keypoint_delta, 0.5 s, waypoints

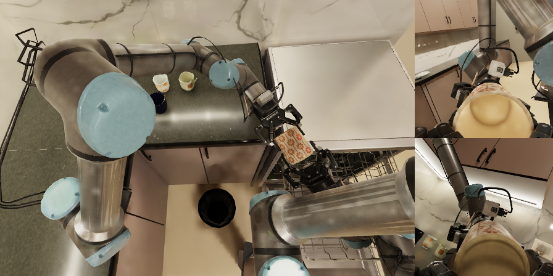R 228 635 269, -51 -29 81, 81 -48 33, 88. L 218 633 288, 54 25 -81, -84 25 -48, 80. Camera 1662, -6 89 44, 100 7 0

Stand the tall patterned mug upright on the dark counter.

R507504489500499501500500501 L493495512532491521464511480
